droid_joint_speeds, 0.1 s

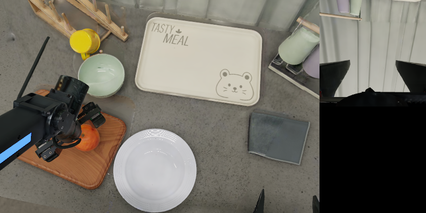R joints 0 3 0 0 1 -3, 247 -259 307, 100 -2 -7, 2 100 -5, 86. L joints -13 114 69 -37 -6 -56, 365 192 127, 13 7 -99, -69 72 -4, 86. Camera 182 -38 862, 36 4 -93, 11 -99 0

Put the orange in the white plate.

[0.00, 0.00, 0.00, 0.00, 0.00, 0.00, 0.00, -0.01, 0.00, 0.00, 0.00, -0.01, -0.01, 0.00]
